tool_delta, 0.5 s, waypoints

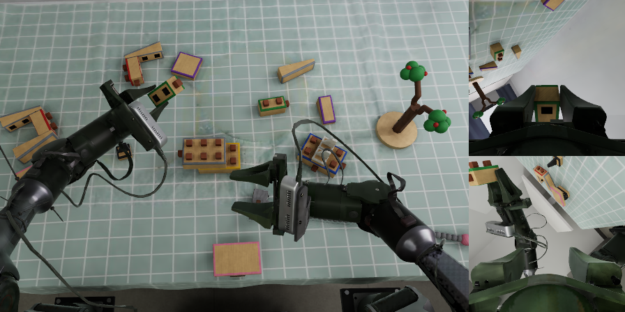R 6 635 195, -96 22 17, 4 74 -68, 55. L -152 663 394, 58 33 74, -55 -51 66, 31. Camera 856, 0 93 38, 100 0 0

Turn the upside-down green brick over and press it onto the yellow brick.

R500499500500500500501 L435385447532458540469
